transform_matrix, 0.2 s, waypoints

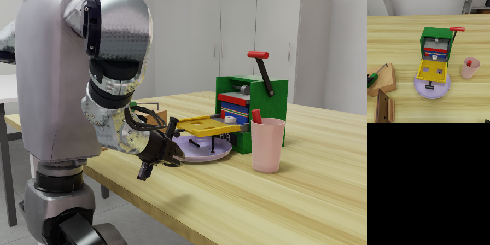R 126 -175 75, 83 23 -50, -48 -14 -87, 8. L 280 290 125, 80 -37 -47, 42 91 -1, 25. Camera -265 -676 291, 61 76 -22, 78 -62 0
right matrix: 0.268 -0.481 0.835 0.126 -0.963 -0.139 0.229 -0.175 0.006 -0.866 -0.501 0.075; gripper: 0.008
left matrix: -0.428 0.421 0.800 0.280 0.192 0.907 -0.375 0.290 -0.883 -0.007 -0.469 0.125; gripper: 0.025

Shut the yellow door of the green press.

right matrix: 0.268 -0.482 0.835 0.125 -0.963 -0.139 0.229 -0.175 0.005 -0.865 -0.501 0.074
left matrix: -0.407 0.403 0.820 0.288 0.174 0.915 -0.363 0.258 -0.897 -0.005 -0.442 0.139; gripper: 0.020
